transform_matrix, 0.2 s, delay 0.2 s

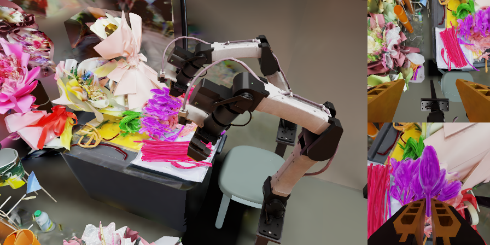R 512 -76 180, 53 8 -85, 36 -92 14, 7. L 273 276 314, 46 -1 -89, 2 -100 2, 94. Camera 99 824 931, 27 -68 -68, -93 -36 -1
right matrix: 0.770 0.359 0.528 0.512 0.376 -0.923 0.079 -0.076 0.516 0.138 -0.846 0.180; gripper: 0.007
left matrix: 0.887 0.018 0.462 0.273 0.024 -1.000 -0.006 0.276 0.461 0.017 -0.887 0.314; gripper: 0.094

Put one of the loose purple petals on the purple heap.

right matrix: 0.775 0.361 0.519 0.513 0.379 -0.922 0.077 -0.078 0.507 0.137 -0.851 0.174; gripper: 0.028
left matrix: 0.887 0.018 0.462 0.273 0.024 -1.000 -0.006 0.276 0.462 0.017 -0.887 0.314
